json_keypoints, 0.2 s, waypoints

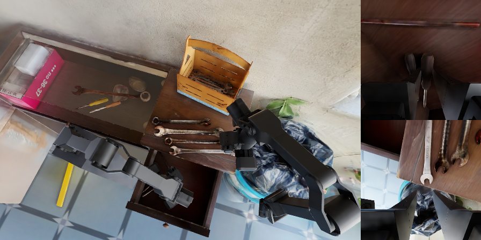R 163 -223 92, -2 -1 -100, 95 30 -2, 26. L -31 29 -126, 10 23 -97, -58 -77 -24, 16. Camera -97 -82 881, 35 11 -93, 31 -95 0
{"right": {"points": [164.7, -222.4, 211.9, 140.9, -230.2, 92.3, 184.8, -216.5, 91.5]}, "left": {"points": [-42.6, 0.7, -9.6, -41.6, 14.5, -130.1, -20.4, 42.6, -121.3]}}

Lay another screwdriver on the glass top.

{"right": {"points": [164.6, -222.4, 211.9, 140.8, -230.2, 92.3, 184.9, -216.4, 91.5]}, "left": {"points": [-42.6, 0.7, -9.6, -36.9, 20.8, -128.2, -25.2, 36.3, -123.3]}}
